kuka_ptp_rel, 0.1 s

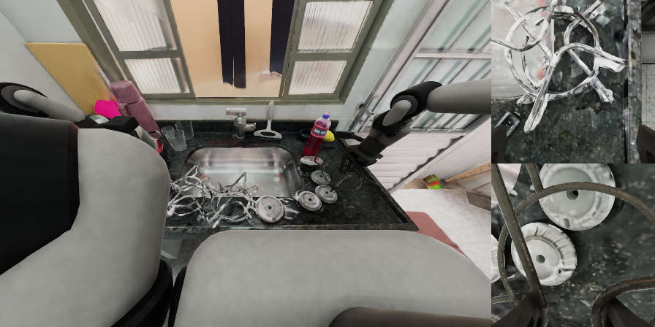R joints -94 63 -97 -89 84 61 -27, 393 -310 117, -2 21 -98, 36 -91 -21, 41. L joints -39 129 -42 -124 40 -22 -72, 321 354 217, -1 -43 -90, -100 1 0, 80. Torso joints 699. Base. Camera 64 58 488, 69 -1 -72, 0 -100 1

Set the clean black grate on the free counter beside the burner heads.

R: PTP_REL {A1 0.00, A2 1.70, A3 -1.12, A4 0.02, A5 -2.63, A6 -0.44, A7 -2.41}
R: GRIP(0.0)
